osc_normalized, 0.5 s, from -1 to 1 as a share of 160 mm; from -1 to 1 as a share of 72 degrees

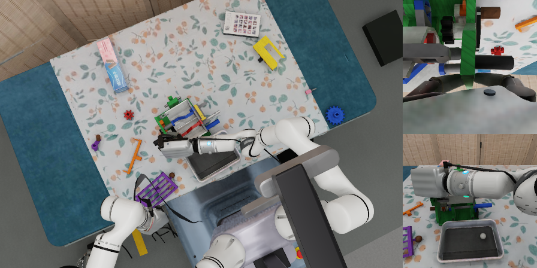R 431 131 125, 75 8 -65, -10 99 0, 7, tips -11 80 127, -9 113 133, -17 87 82, -34 86 77, -53 91 74. L 237 310 259, 62 34 -70, -69 -19 -70, 25, tips -5 71 134, -4 120 141, 7 85 85, 25 87 81, 44 93 78. Camera 255 77 1385, 10 -5 -99, -44 -90 0

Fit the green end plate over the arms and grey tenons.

[0.020, -0.031, -0.013, -0.005, -0.003, -0.002, 1.00, 0.000, 0.000, 0.000, 0.000, 0.000, 0.000, 0.000, 0.000, 0.000, 0.000, 0.000, 0.000, 0.000, 0.000, 0.000, 0.000, 0.000, 0.000, 0.000, 0.000, 0.000, 0.38, 0.000, 0.000, 0.000, 0.000, 0.000, 0.000, 0.000, 0.000, 0.000, 0.000, 0.000, 0.000, 0.000, 0.000, 0.000]
